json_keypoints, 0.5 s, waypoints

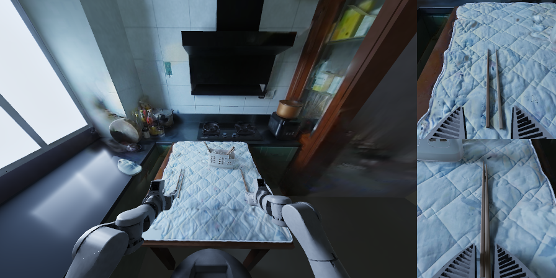R 473 -232 22, 64 -1 -77, -1 -100 0, 21. L 435 232 101, 75 0 -67, 0 -100 0, 60. Base. Camera 53 23 699, 84 0 -55, 0 -100 0
{"right": {"points": [396.2, -230.9, 114.1, 473.6, -211.2, 22.2, 473.3, -252.5, 22.3]}, "left": {"points": [345.4, 231.9, 181.3, 434.9, 192.4, 101.3, 434.9, 272.0, 101.6]}, "base": [0.0, 0.0, 0.000]}

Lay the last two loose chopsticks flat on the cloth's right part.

{"right": {"points": [354.8, -229.3, 181.6, 443.8, -189.2, 100.8, 442.7, -270.4, 100.1]}, "left": {"points": [345.3, 232.6, 181.0, 434.6, 191.4, 101.1, 434.6, 272.8, 100.6]}, "base": [0.1, 0.0, 0.001]}
